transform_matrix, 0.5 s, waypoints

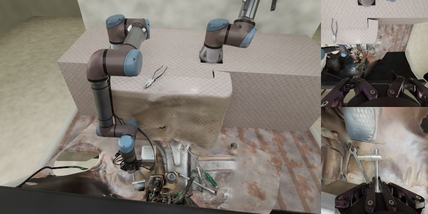R 592 -143 25, -2 1 -100, 33 -94 -1, 12. L 379 358 893, 46 2 -89, 1 100 3, 87. Camera 1117 82 1113, -71 -7 -70, -10 100 0
right matrix: 0.943 0.331 -0.025 0.592 0.331 -0.944 0.007 -0.143 -0.021 -0.015 -1.000 0.025; gripper: 0.012
left matrix: -0.889 0.014 0.458 0.379 0.025 1.000 0.017 0.358 -0.457 0.027 -0.889 0.893; gripper: 0.087

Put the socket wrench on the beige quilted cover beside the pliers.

right matrix: 0.889 0.457 -0.027 0.590 0.458 -0.889 0.004 -0.179 -0.022 -0.016 -1.000 0.053; gripper: 0.000
left gripper: 0.088
